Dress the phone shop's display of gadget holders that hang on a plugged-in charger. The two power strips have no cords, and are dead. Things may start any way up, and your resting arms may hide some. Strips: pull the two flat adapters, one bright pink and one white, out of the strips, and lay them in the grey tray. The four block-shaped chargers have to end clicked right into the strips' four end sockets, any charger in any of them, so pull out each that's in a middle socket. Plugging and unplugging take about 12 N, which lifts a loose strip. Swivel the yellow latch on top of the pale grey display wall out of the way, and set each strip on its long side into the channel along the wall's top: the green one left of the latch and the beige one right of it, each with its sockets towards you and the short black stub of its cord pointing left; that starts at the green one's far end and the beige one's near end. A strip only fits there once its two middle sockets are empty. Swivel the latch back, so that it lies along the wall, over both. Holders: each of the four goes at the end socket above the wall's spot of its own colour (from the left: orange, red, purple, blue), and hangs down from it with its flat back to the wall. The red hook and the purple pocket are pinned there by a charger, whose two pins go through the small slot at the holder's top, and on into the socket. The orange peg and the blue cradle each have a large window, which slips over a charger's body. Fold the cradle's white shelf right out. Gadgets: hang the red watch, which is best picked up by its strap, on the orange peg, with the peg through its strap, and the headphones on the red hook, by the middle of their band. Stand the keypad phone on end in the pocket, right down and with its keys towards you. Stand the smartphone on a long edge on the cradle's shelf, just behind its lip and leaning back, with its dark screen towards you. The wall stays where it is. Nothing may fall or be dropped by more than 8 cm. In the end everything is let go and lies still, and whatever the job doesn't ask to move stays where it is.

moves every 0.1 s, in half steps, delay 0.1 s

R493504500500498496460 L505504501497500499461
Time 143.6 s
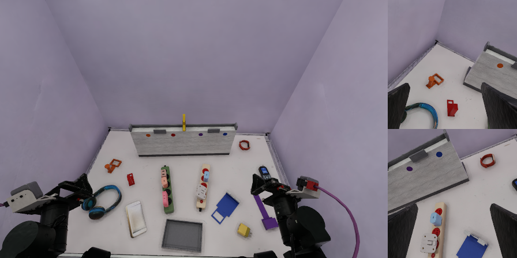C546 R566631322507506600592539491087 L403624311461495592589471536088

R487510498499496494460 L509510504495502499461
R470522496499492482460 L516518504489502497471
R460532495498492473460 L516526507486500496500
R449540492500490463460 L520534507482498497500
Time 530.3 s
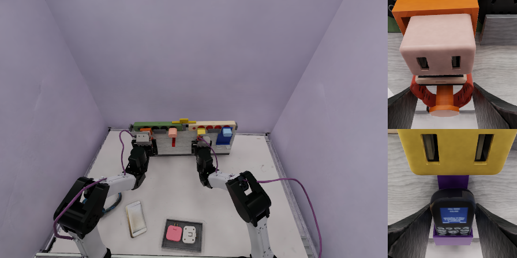C546 R510678400494500600600499506050 L441674394494506600600501506064

R500500500500500500538 L500500500500500500524
R500500500500500500535 L500500500500500500518
R498490501504500502505
R499486491506500503500 L502512499498500501500
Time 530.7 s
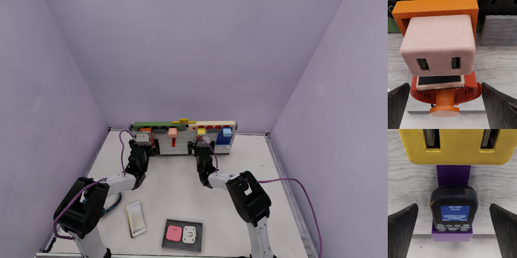C546 R510680400494503600600498506086 L441674394494506600600501506087

R500486479506500503500 L502520499496500500500
R501486458504498507500 L502532499492500502500
R508486438501498509500 L500540496490500503500
R503472422497490518500 L501536490492500502500
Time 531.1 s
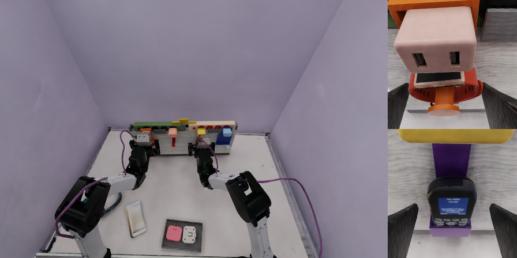C546 R512684398494506600600497506086 L441676394494507600600501506087

R491444417498486529500 L500530484492500502500
R483432427494478538500 L500526468494500501500
R481446435487474542500 L499528454494500501500
R478470439476468542500 L498532432490498499500
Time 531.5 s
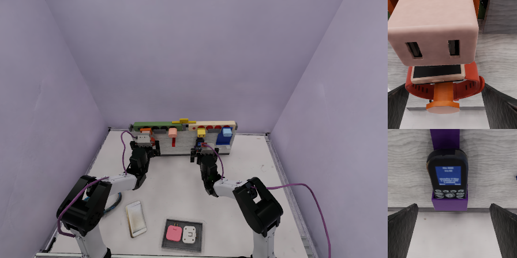C546 R512681388488510599599506512086 L441679393494509599600502506087

R484490440470468540500 L498520420489496497500
R488498440466466541500 L494504413486494492500
R490498439467466542500 L487502410479490487500
R488496435467466542500 L481522407464486486500
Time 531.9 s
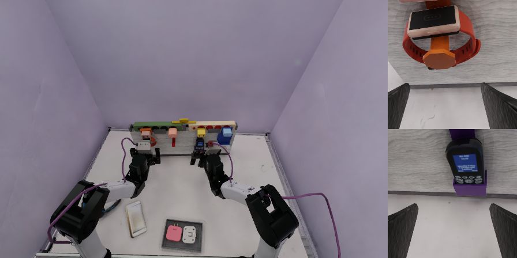C546 R510680381471519594594525524086 L442682384495514599600503505087

R484494433467464542500 L476546403453484486500
R482490432467464542500 L473568398443484485500
R482488432467464542500 L472582391435482484500
R482488429467464542500 L471588385432482486500
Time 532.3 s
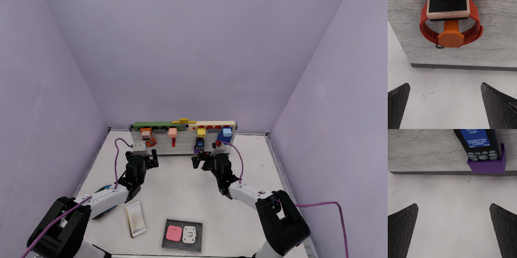C546 R510681374454527584583546531086 L440681374492528596599495510087

R484490428467464542500 L470584384432482486500
R483488427468464541500 L472572384434482485500
R483486427468464541500 L475558389437482483500
R483482427468462541500 L480550389438484480500
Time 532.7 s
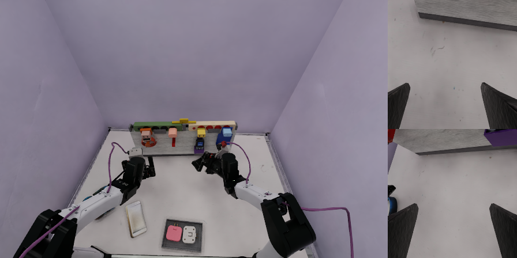C546 R509682367437531572569565532086 L437690361488554583598493518087

R483478427469462543500 L479550387438484480500
R485478426469462543500 L475552385436482481500
R486484423468462541500 L476550382436482481500
R485486426470462540500 L477546380436482481500
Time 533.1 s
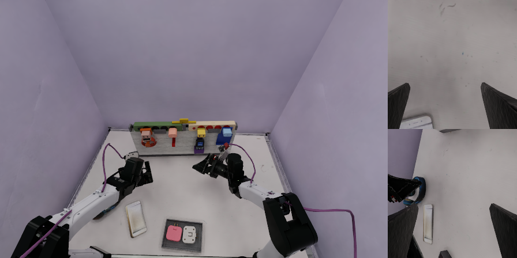C546 R508682359422529556550582528086 L436695349489574566596491526087

R485488430471462542500 L478542379436482481500
R488492431470464540500 L478540379438482480500
R489494433470464540500 L480538382439484482500
R491490445479472531500 L485530402453486486500
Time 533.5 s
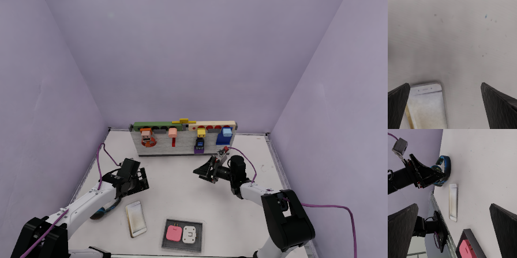C546 R506681351411521539531593519086 L433701337492589545593491535087

R494484450485474530500 L490528411456488488500
R496484454485476527500 L492528419460490491500
R498488457487478526500 L490528423460490491500
R500492463489482520500 L490526430464490493500
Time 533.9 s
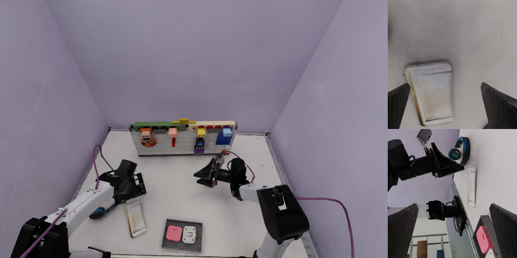C546 R505681345405513527516598511086 L432703329496595531591491539087

R501492465491484517500 L490526434466490494500
R500488468495486515500 L493524440472492495500
R502490471495488515500 L492526442472492495500
R502496471494488513500 L491526441473492497500
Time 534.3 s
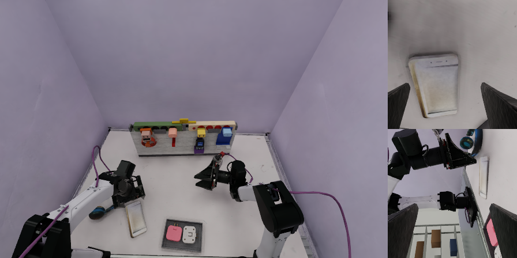C546 R505680342402506520508600506086 L431705325498597524590492542087

R503498473493490511500 L490528439473492497500
R503496473494492510500 L491530441474492499500
R502494476494492510500 L491534441474494499500
R501496478498494508500 L491532441475494501500
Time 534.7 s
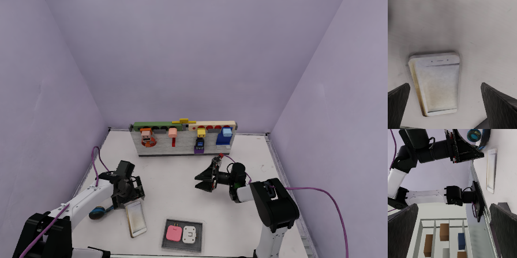C546 R505680340401502516503600502086 L431706324499598521590492543087

R502498483499496505500 L491528445477494500500
R503498485 L492522449479494500500
R504498486 L491520452481494499500
R502502487 L491520452482494501500
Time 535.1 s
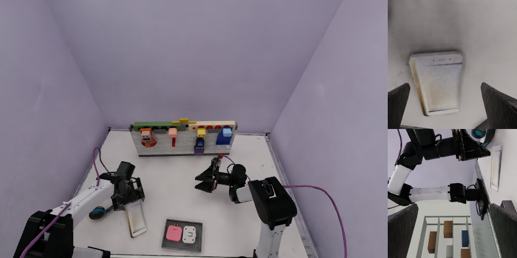C546 R505680339401500514500600501086 L431708323499598519590493543087

R501502490 L491520452482494501500
R501500495 L494516457484494500500
L495506471488496500500
L497502483493498500500
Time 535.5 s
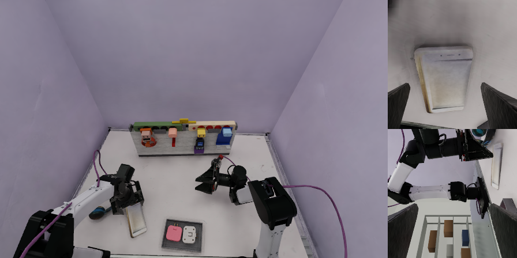C546 R505680338401499514499600501086 L430710319499599513589495546087

L498500492
hold
hold
hold
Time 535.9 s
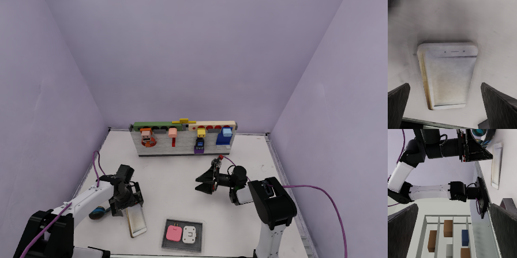C546 R505680338401499514499600501086 L430710317499599511589496546087

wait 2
L506504499501504502500
L512508493500508500500
L512508493500508500500
L510508497500506500500
L509512504498506501500
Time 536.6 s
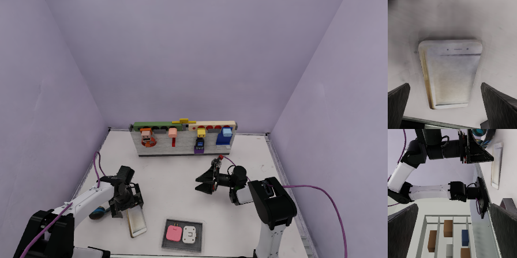C546 R505680338401499514499600501086 L430711316499600509589497546087

L507518505497504502500
L507524505494504501500
L508524509
L507520512498504501500
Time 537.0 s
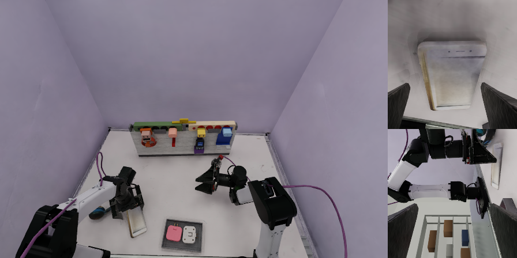C546 R505680338401499514499600501086 L430713315498600505589500546087

L507516512
L508516509500504500500
L508516509500504500500
L508516509
